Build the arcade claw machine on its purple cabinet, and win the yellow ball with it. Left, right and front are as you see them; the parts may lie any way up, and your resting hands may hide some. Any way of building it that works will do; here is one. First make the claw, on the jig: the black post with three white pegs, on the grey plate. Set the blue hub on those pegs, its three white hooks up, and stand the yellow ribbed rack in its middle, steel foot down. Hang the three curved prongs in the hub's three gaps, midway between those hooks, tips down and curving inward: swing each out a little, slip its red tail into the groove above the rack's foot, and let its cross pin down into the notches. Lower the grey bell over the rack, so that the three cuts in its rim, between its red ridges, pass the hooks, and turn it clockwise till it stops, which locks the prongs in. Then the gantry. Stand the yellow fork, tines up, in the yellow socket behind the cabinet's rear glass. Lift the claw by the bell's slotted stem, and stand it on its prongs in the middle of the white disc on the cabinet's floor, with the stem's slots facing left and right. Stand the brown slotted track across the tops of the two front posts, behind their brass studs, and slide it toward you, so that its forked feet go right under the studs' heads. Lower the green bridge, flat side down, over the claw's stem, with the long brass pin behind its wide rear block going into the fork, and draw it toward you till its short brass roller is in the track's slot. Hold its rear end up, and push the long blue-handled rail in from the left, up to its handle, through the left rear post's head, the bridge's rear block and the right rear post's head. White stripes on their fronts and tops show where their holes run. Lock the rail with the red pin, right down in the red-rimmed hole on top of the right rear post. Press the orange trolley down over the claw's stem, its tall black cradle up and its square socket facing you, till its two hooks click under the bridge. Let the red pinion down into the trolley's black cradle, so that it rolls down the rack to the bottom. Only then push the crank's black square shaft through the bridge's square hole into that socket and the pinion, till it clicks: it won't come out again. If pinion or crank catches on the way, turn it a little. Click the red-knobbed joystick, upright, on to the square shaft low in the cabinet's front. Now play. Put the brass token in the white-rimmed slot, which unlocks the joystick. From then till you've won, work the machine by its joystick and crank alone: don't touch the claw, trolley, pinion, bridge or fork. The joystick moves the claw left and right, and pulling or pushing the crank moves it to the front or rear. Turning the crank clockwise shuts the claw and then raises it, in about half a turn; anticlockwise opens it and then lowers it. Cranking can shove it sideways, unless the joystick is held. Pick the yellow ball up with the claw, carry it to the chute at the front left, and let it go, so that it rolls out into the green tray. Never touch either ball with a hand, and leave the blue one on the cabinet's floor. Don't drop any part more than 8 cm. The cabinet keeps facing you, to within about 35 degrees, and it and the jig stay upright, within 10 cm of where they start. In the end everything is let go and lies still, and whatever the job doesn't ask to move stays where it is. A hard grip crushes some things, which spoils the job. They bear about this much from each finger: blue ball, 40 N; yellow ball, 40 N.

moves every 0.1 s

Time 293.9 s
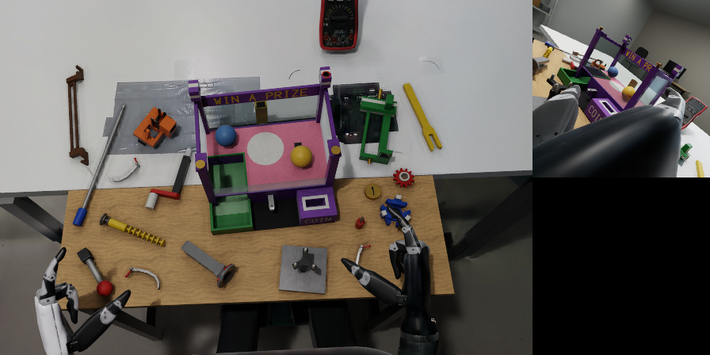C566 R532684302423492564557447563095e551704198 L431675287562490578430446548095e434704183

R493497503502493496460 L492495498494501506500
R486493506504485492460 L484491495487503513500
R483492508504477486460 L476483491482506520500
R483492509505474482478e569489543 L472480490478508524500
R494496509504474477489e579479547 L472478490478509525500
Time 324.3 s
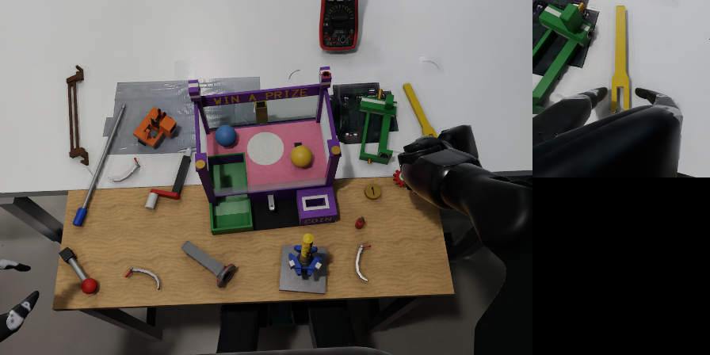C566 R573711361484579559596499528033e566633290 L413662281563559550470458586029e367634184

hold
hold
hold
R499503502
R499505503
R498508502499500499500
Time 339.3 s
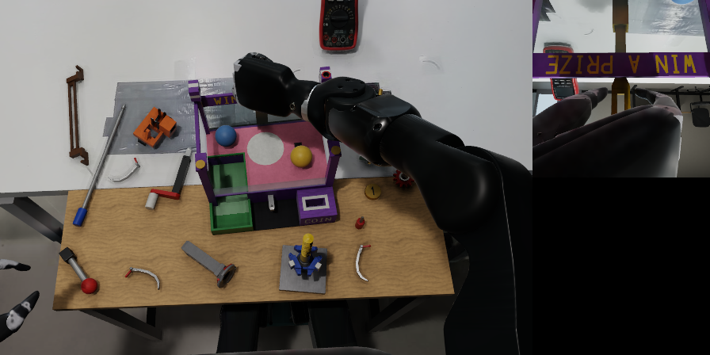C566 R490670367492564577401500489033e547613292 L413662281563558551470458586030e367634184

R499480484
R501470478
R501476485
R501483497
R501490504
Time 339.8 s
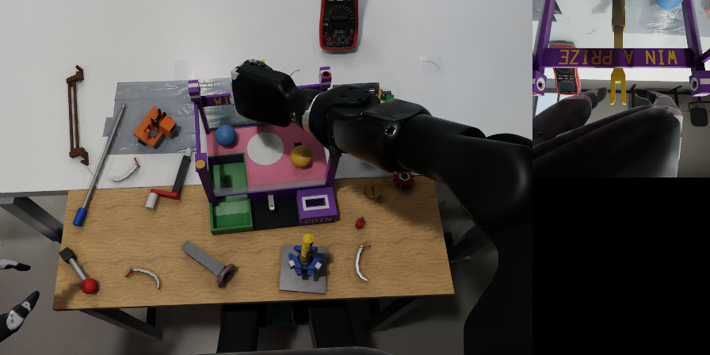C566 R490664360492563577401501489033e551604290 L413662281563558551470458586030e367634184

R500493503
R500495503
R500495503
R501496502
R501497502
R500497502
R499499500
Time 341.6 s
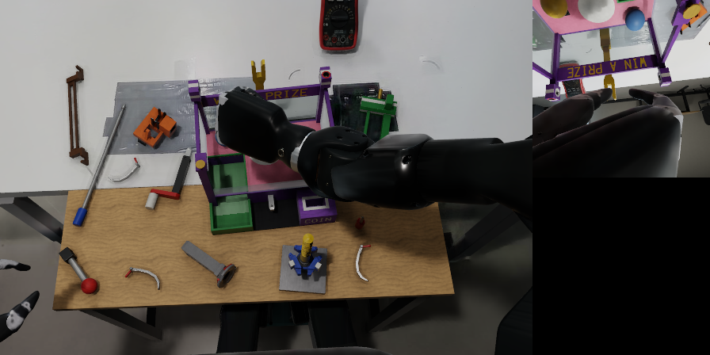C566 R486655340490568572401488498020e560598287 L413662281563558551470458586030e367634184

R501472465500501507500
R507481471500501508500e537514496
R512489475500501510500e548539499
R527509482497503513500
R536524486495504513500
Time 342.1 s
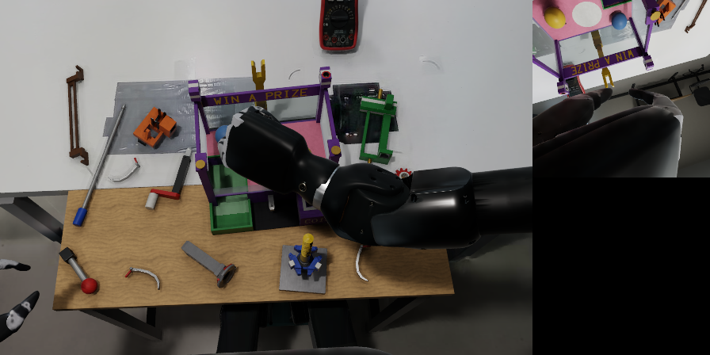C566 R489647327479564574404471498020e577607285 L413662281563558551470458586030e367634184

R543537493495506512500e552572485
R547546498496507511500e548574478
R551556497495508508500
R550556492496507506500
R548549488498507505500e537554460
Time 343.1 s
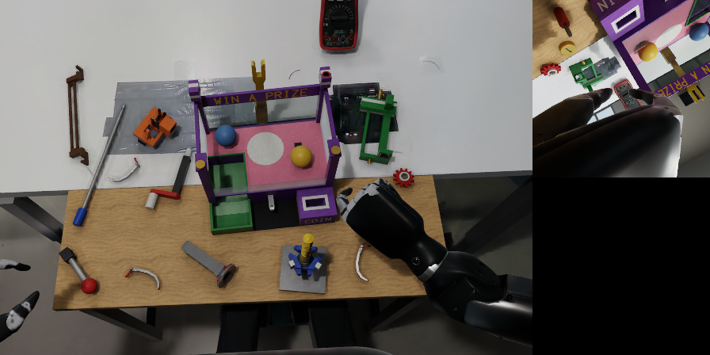C566 R531681318484559579412455515020e610651256 L413662281563558551470458586030e367634184

R540541464497504494500
R535542460496502492500
R512540460493495486500e510510470
R493540461489490481500e502510486
R480533468489486476500
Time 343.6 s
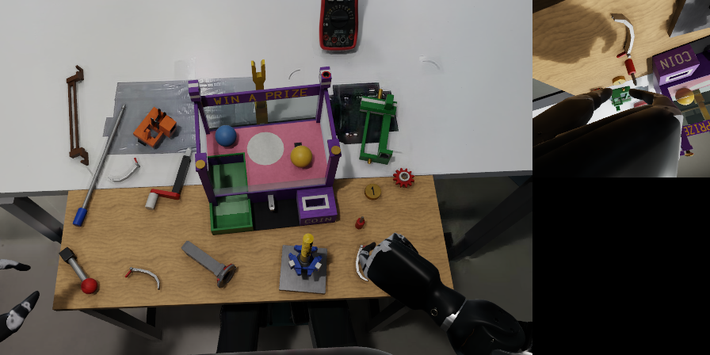C566 R540698303494567574404475515020e617655242 L413662281563558551470458586030e367634184

R473524475492483473500
R476515487498483475500
R480511497502485479500
R490514504502491488500
R495515507502496496500
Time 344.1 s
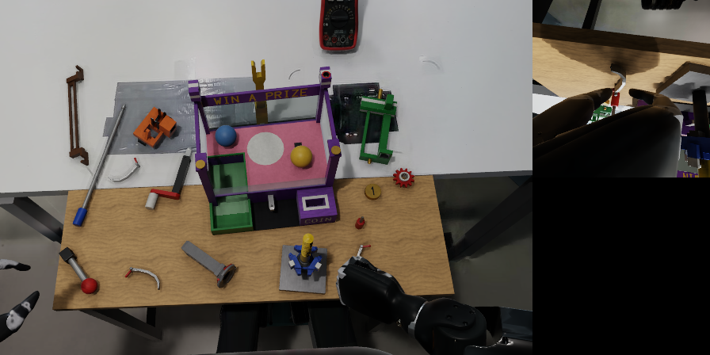C566 R533709297506571570401514494020e610656253 L413662281563558551470458586030e367634184

R499511504
R498506499
R498503497
R498502497
R498502497
R498501498
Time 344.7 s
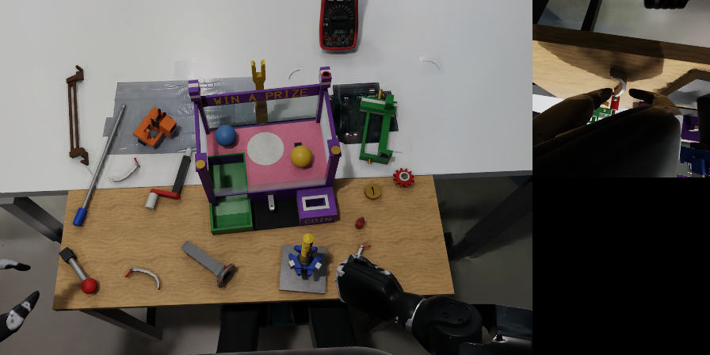C566 R533711298506571570401515494019e609657253 L413662281563558551470458586030e367634184

R499501498
hold
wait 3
R500502502
R500504505
R500506506499500500500
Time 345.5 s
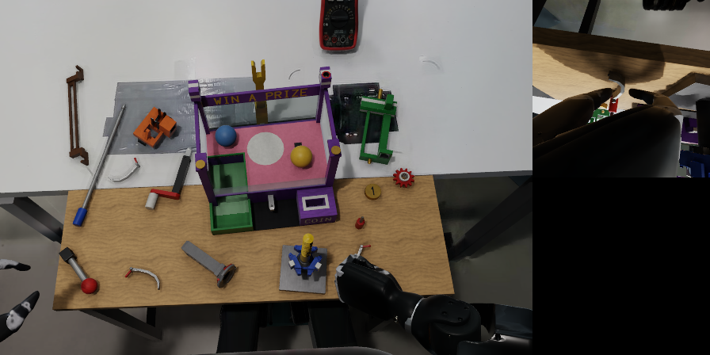C566 R532712298506571570401515493019e609657253 L413662281563558551470458586030e367634184

R500504505
R500504503
R500505501
R500506500
R500505500
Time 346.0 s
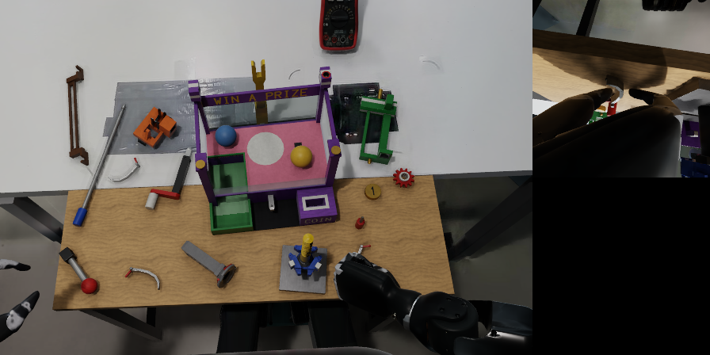C566 R532714299505571570401515492019e609658254 L413662281563558551470458586030e367634184

R500500500
R500500500500500500500
hold
hold
R502500500500500500482
R504500501500500500482
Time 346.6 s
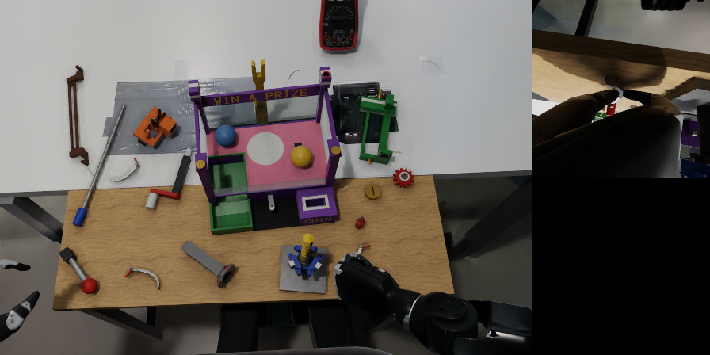C566 R532714299504571570401514492004e608658254 L413662281563558551470458586030e367634184

R504500501
R503500501
R503500501
R502500501
R502500501
R502500501
R502500501
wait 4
R500490501 L500500500500500500496
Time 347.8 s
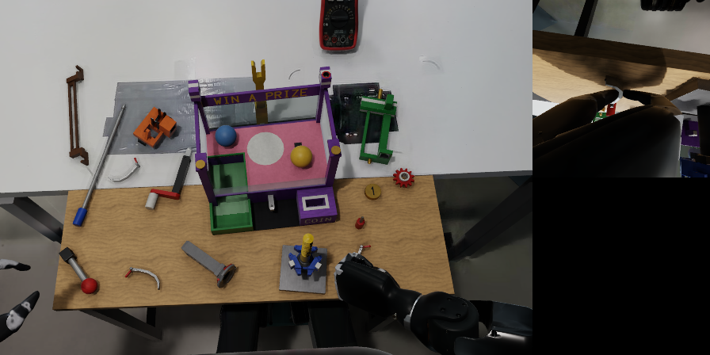C566 R532714299504571570401514492004e609657254 L413662281563558551470458586030e367634184

R500480502 L501500500
R500466504497502501500
R501457509495503503500
R499449511492504506500 Le498492504
R498447512489505507500 Le498490505
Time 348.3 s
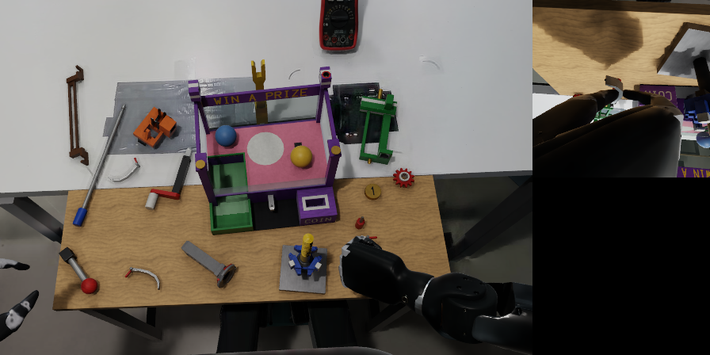C566 R532699300503581559400506497004e611648257 L413662281563559551470458586030e367633184

R490446505488503509500
R484447497487502512500
R472455484482499516500
R464461477479498519500e494482513
R458466472477497522500e492491513
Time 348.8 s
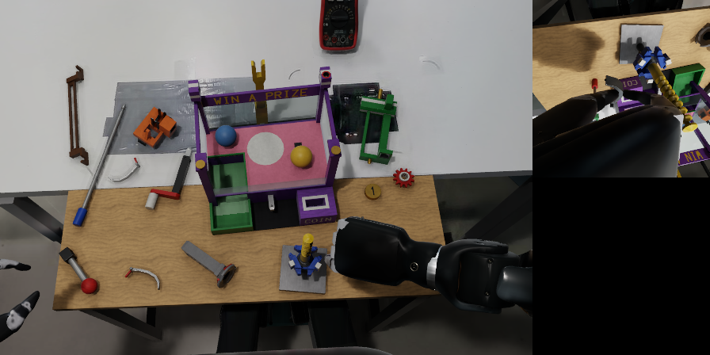C566 R521679293482594528402480503004e611636262 L413662281563559551470458586030e367632185

R458468472476497523500 Le498491505
R459471471474497524500 Le498490505
R461472472473498524500
R464472475472498523500
R467472476471498522500
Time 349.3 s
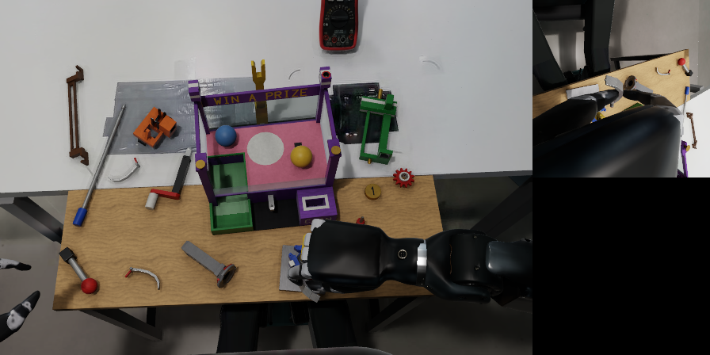C566 R504664279446582483416449519004e606640266 L413662281563559550470458586030e366630186

R471469481471499522500
R474468483471499522500
R478467489470499521500 Le499491505
R481466491469499520500 Le499491505
R485465495469499520500e485530500
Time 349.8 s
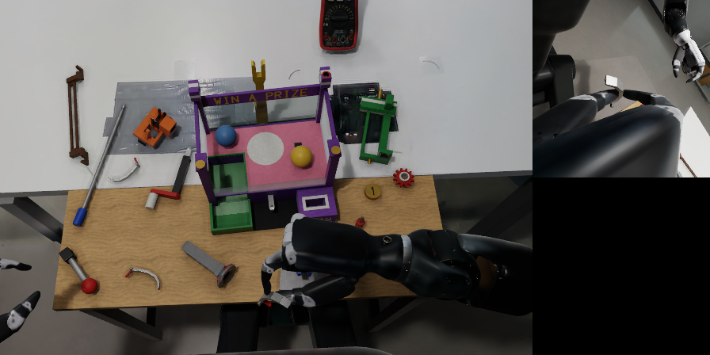C566 R493648274424540449436441550004e601650268 L414662281563559550470458586030e366628187

R488466497469498520500e483532499
R491469502468498519500
R493471506468498519500
R496472509468497518500
R498474511468496518500 Le499493504
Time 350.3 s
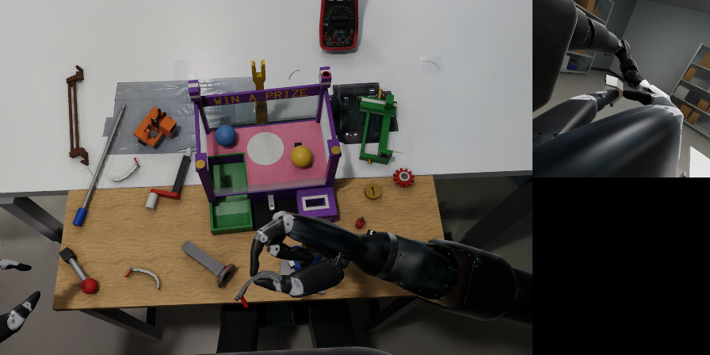C566 R490634276421484440449462577004e594662267 L413662281564558551470458586030e366628188

R501476513469495518500e481530493 Le499492505
R502479514468495518500e479532491
R503485515467493517500 L509496501500501496500
R503488515468492516500 L519491503501502492500
R504491517469491517500 L534482505503505488500
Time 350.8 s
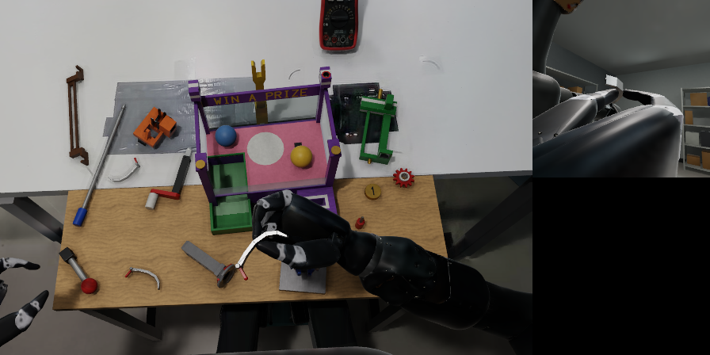C566 R491625284438435457446496584004e587673263 L418661282569554549469461587030e366629191

R505493516469490517500e479526489 L542478506505507484500
R504499515469489517500e478529485 L550474506507512481500
R502505512469488518500 L554472507507516480500e504550529
R498518510470487519500 L555470508509520480500e508553537
R497525507472488521500 L554470508511524480500
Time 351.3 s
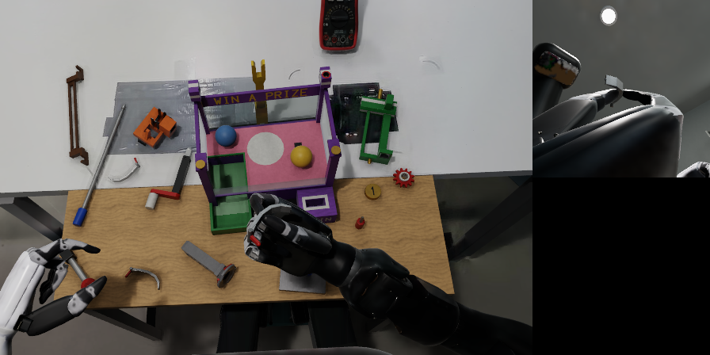C566 R492628291465407491429520567004e577685256 L442651284592525531480461590030e368650203

R494532503475491519500 L551472509512526482500
R492534500479494517500 L550473509514528484500
R493529498484497514500 L548473508515529487500
R495523498487498511500e475521471 L546474509515529489500
R498511499493499507500e483513481 L545475509516529492500
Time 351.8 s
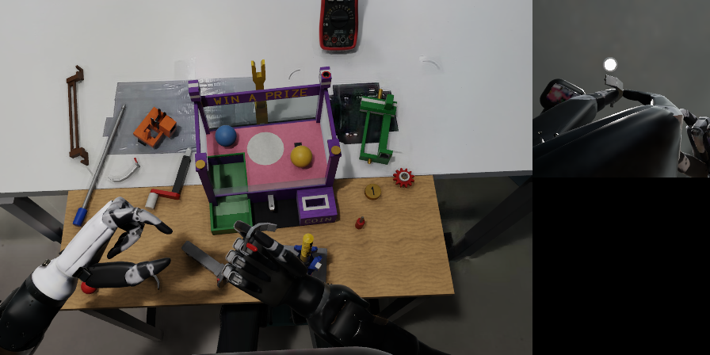C566 R489642291484403516420522555004e567696243 L466640288599502484514443581030e380671230

R500503500497500504500 L544477508517529494500e555525570
R501498500 L539486506512519496500e553525550
R501497499 L534492504507510496500
R501497500 L526500499503504498500
R501497500 L521502499e527518505
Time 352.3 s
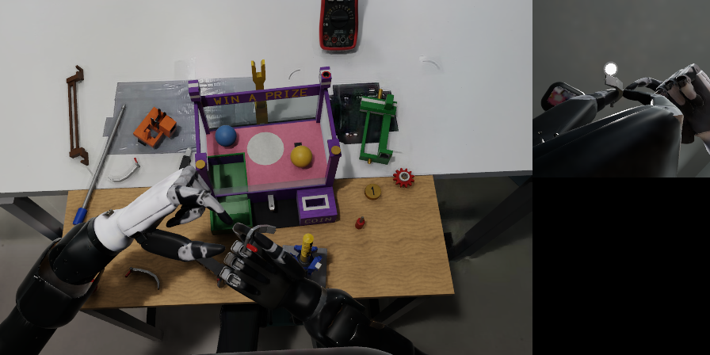C566 R489642291486403518419521555004e566698241 L482636289592502460530431566030e399680250

R501497500 L511502499e519515499
L503500499
hold
hold
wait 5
L503502501
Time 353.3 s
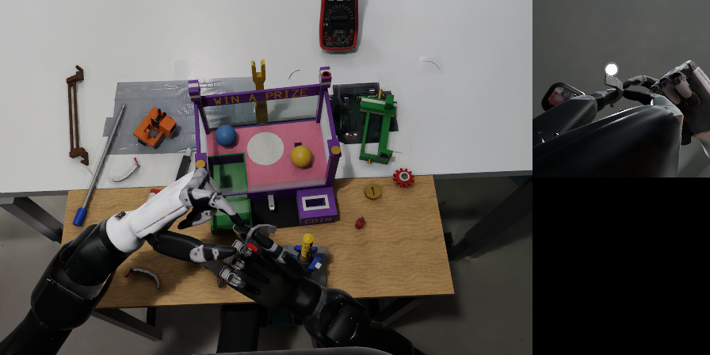C566 R489642291487402518419521555004e565698241 L485637289592501460530431566030e404684250

L505504502
L506505502500500499500
L506504502499501498500e522516497
L506504501e525518496
L506504502499500497500
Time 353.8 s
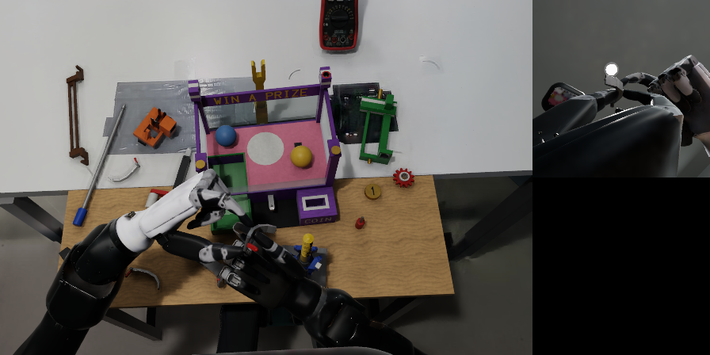C566 R489642291487402518419521555004e565698241 L487639289591501459530431566030e409688249

L504503502
L502502501
Le508504499
Le507504499
hold
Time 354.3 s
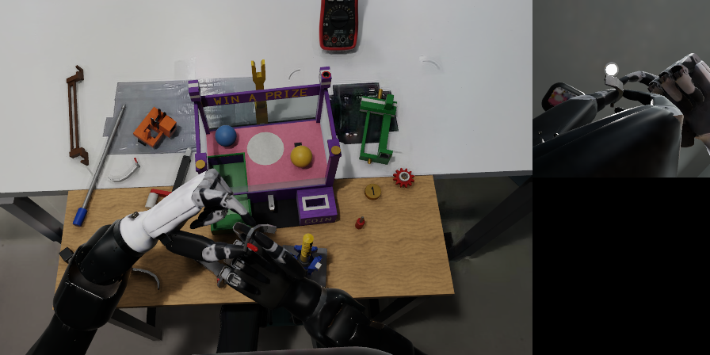C566 R489642291487402518419521555004e565698241 L488640290592499460529430566030e412690249

hold
hold
L500500499500500500473
L500501498500501500473
L500501498
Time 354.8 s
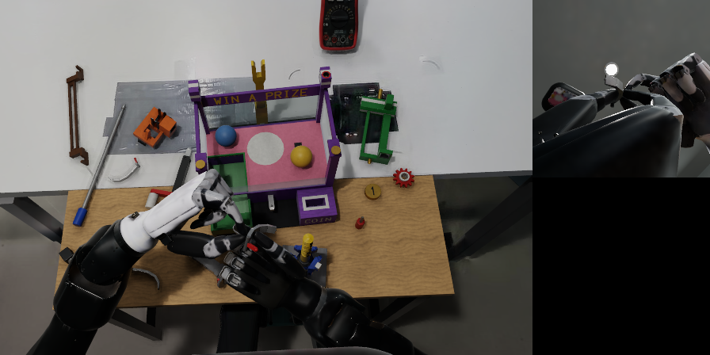C566 R489642291487402518419521555004e565698241 L488640290592500460529431566000e412690248

Le506505497
Le506505497
hold
hold
hold
L499499499500500500527
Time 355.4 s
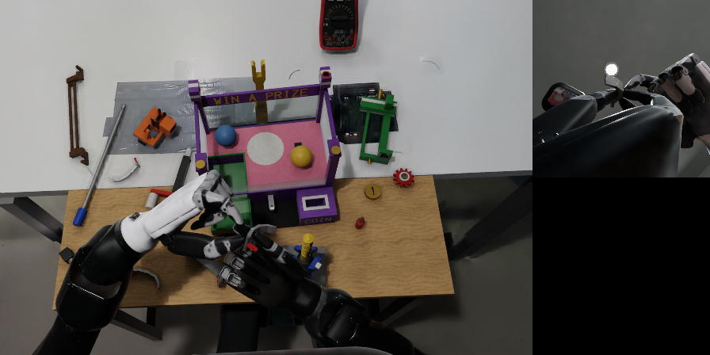C566 R490642291487402518419521555004e565698241 L488640290591499459529431566003e414692248

L499498499500500500527
L500498499500500500519
R498502500 L500499499500500500505e506503499
L495495499e504502499
L491491498500500501500
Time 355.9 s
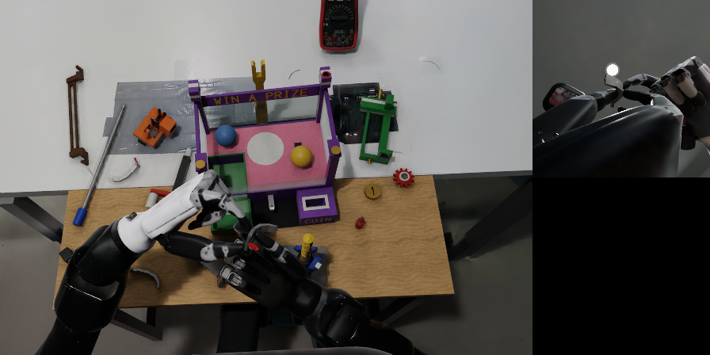C566 R490642291488402518419520555004e565698241 L487639290591500460529431566021e415692248

L488489498500499501500
L487489498501499502500
L487489499e496498500
L487489499501499502500e498498501
L492492499
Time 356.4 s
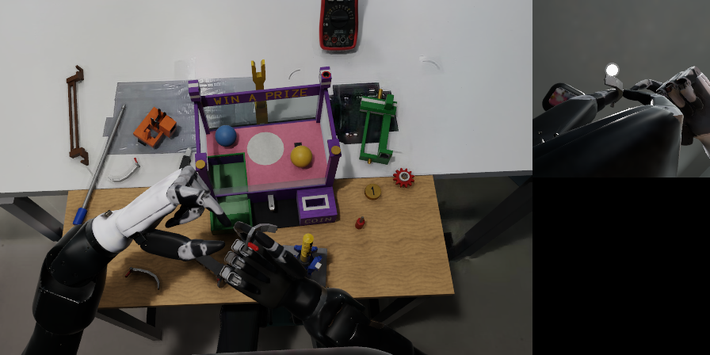C566 R490642291487402518419520555004e565698241 L481635289592502461530432567022e411691248

L497496498
L499499498
hold
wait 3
L504504501
L509508502499500499500
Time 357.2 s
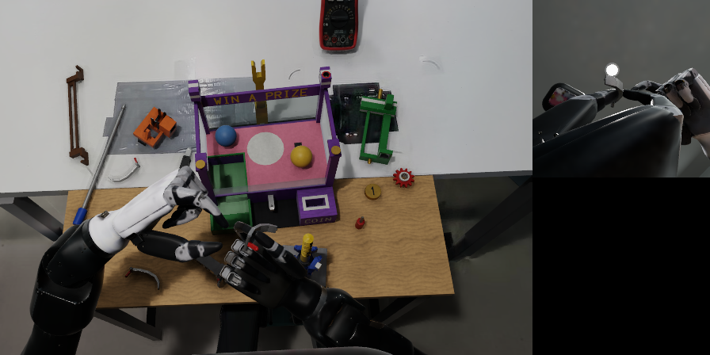C566 R490642291487402518419520555004e565698241 L481634289592502461530432567022e412691248

L511510502
L512509502499501497500
L510508502e522510498
L509507502e522510498
L507504502
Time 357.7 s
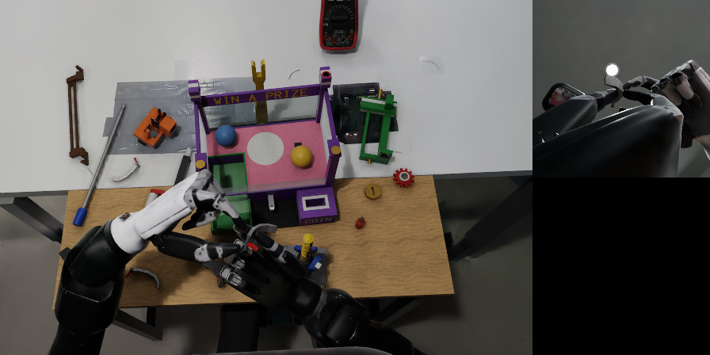C566 R490642291487402518419520555004e565698241 L486638289592500460529431567022e419694247

L506504503499500498500
L506505502
L507506502
L505505501e516506497
L504503500e514505498
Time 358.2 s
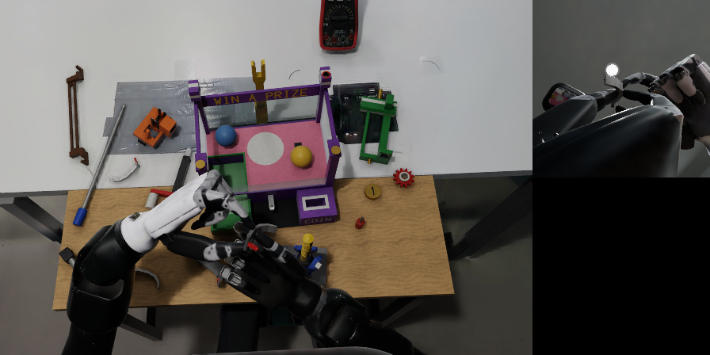C566 R490642291487402518419520555004e565698241 L488640290591500459529431567022e423696247

hold
hold
L500501502
L500501502
hold
hold
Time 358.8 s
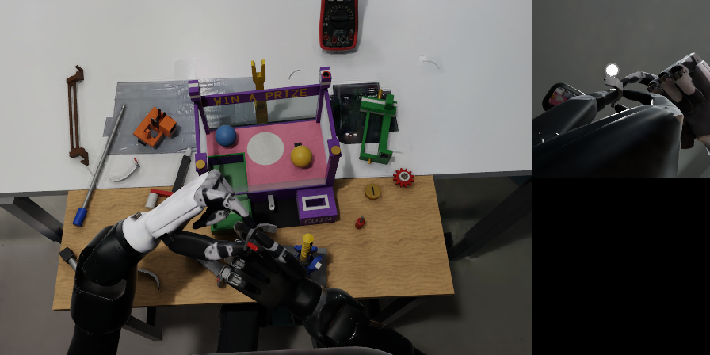C566 R490642291487402518419520555004e565698241 L488640290591499460528431567022e425697247

L500501499500500499476
L499501498500500499476
L500501498500500500495
hold
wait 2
R501499500500500500521
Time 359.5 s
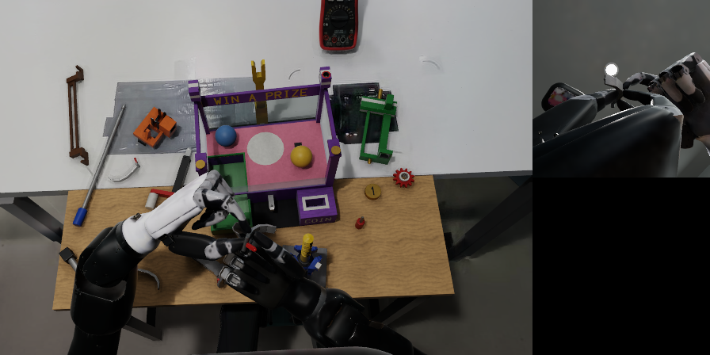C566 R489642291487402518419521555004e565698241 L488640290592498460528432567008e425697246

R502499500500500500521
R502499500500500500513
R501500501500500500505
R501506499
R502513498
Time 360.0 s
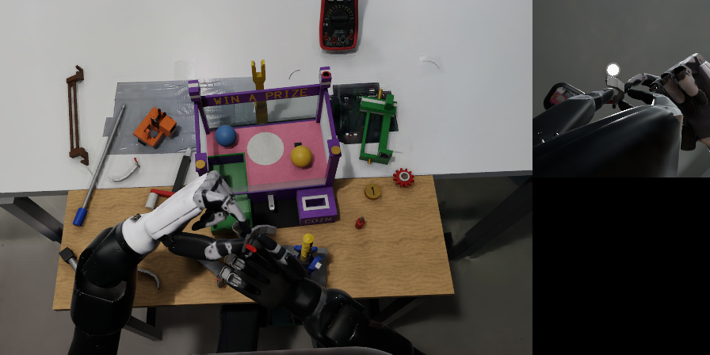C566 R490642291488402517419519555015e565698241 L488640290592498460528431567008e425697246

R502519497
R501520496
R501518497
R501515497
R500513497
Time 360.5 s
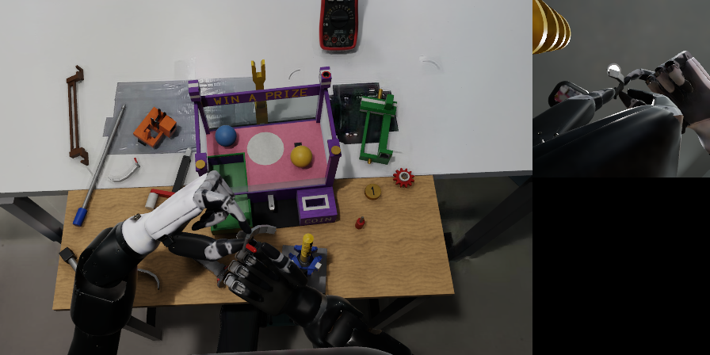C566 R491649290489402518419519555015e566699237 L488640290592498460528431567008e425697246

R500511497
R501510498
R501510498
R500510498
R500508498
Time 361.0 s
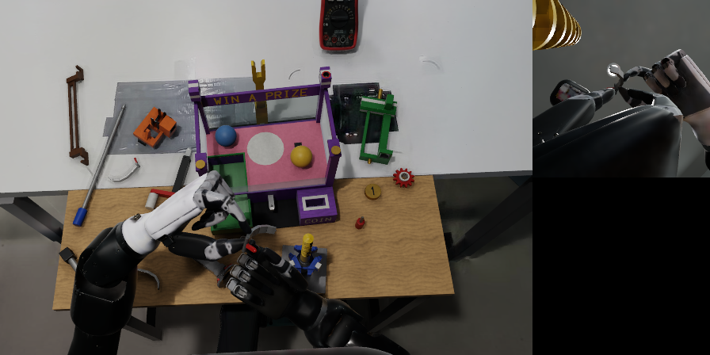C566 R491653290489402518419520555015e566699236 L488640290592498460528431567008e425697246

R500504498
R500502498
R500502499
R499502499
R499501499
R500501499
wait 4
R499503491502500497500 L500509498499500508496
R499505482504501494500 L502517495498501516496
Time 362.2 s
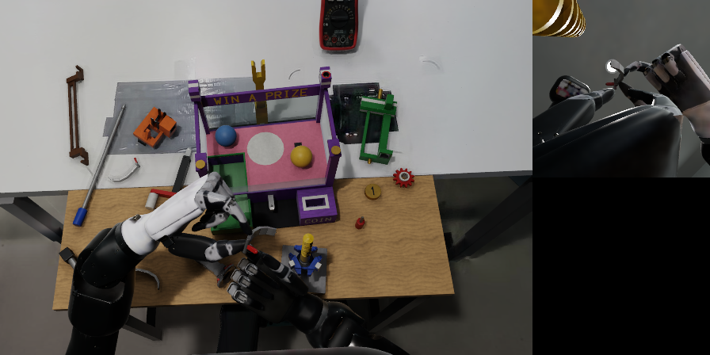C566 R491654287485402515419521555015e568699234 L488642289592503460532434568008e423696246

R499506469505503489500 L499529491497501526496
R499506460506506485500 L496536489496501531496
R502507451508510480500 L489540489495499534496
R506508448510513477500 L484542490494498535496
R514508455509518476500e524496441 L485545503492496534496
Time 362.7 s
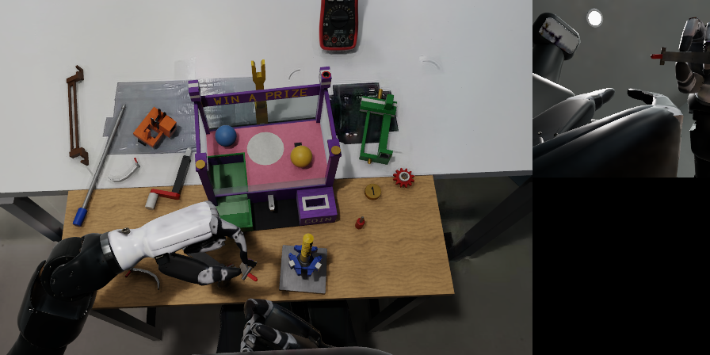C566 R490657264455411501438532572015e579699220 L485661285579545459558468575008e406687247

R520508465507521475500e521493437 L489546515491494533496
R529512480505523475500 L506539528494494525496
R535516490505523475500 L520532536497496517496
R542523501505521472500 L528530538498497514496
R546528507504519471500 L530530535498498513496
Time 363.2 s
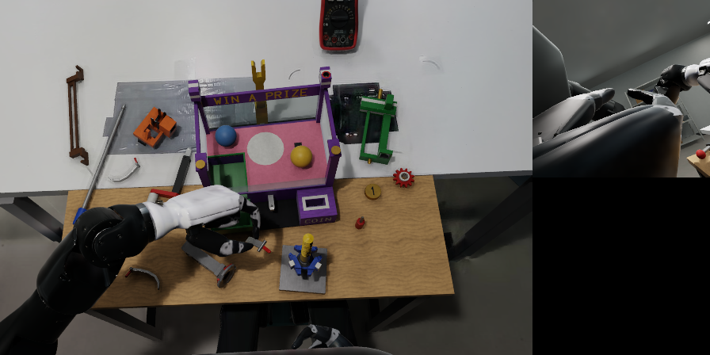C566 R502662257425435511481537591015e590693199 L488678299563567461557495582008e406679258

R551530512505517469500 L526529522499499510496
R553531514504514470500 L521528510499500507496
R556526514505512469500 L514524499
R558522513505511468500 L510521495e513516491
R560517512505510467500 L506512496e510515491
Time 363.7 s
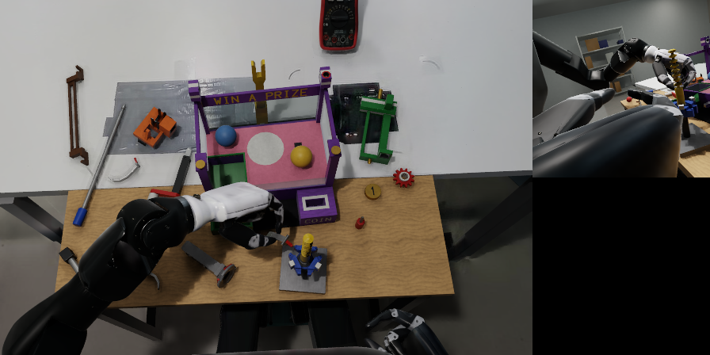C566 R530676266406482528523522595015e612671193 L497691304555573461556502583008e415680263

R561513511506510467500 L504505496
R561505511506509467500
R561500510506508467500
R560492510507506465500
R558487510507506465500 Le507507496
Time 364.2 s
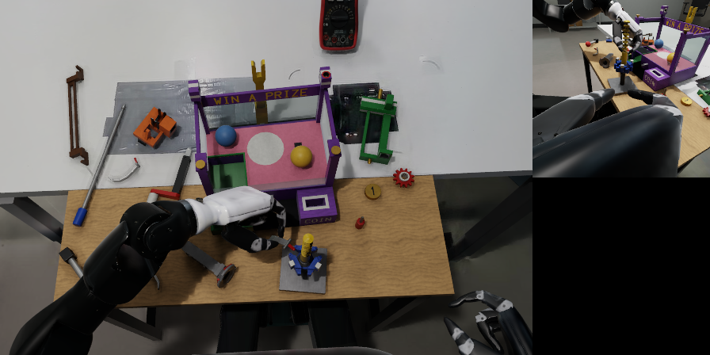C566 R559675273414528542541489591015e625641195 L497692304555573460556502583008e416682261

R551482510507504467500 Le508508495
R544479509506503470500
R533481506505502476500
R524486503503500481500
R514492501500500488500e497473503
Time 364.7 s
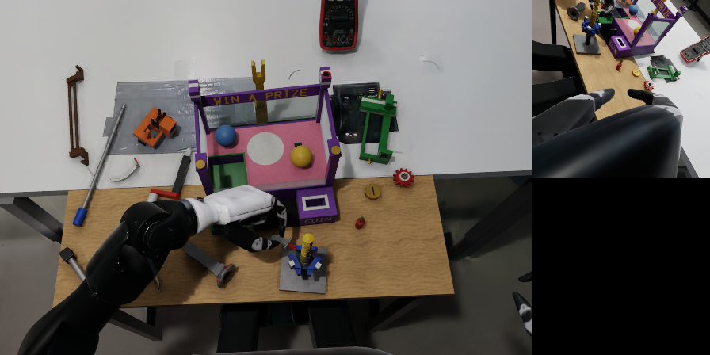C566 R576664279433553552534459585015e628611204 L498692304556573460556502583008e418684261

R507499499497500492500e498495487
R509498498499503496500
R508496499501502497500 Le505505497
R504498499 Le505505497
R503500499
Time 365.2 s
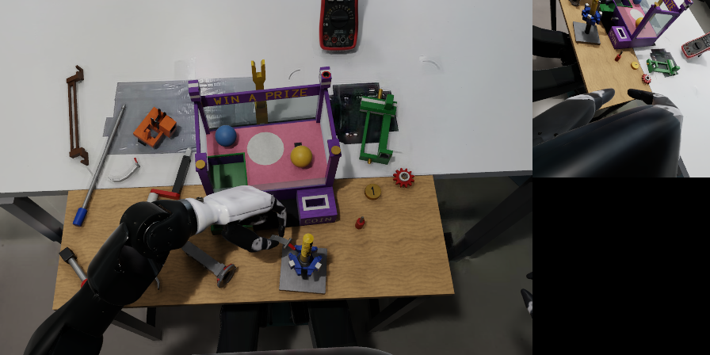C566 R579663279438558552531457585016e627610201 L498692304556573460556502583008e419685260

hold
hold
hold
L500502500
L501504499
L502505499500500499496
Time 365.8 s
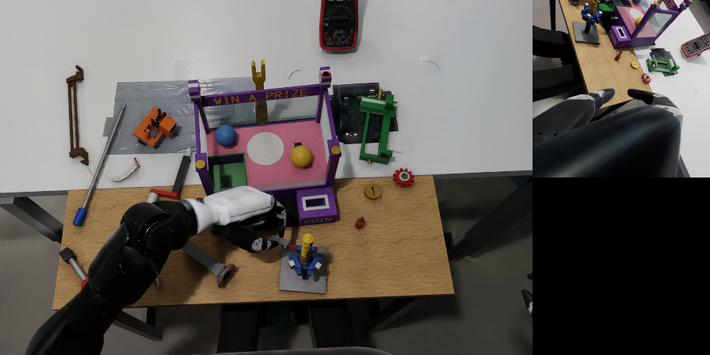C566 R579663279438558553532457585016e627610200 L498692304556573460556502583008e420685260

L503505499
L503505499
L503504499
L503505499
L503505499500500499496
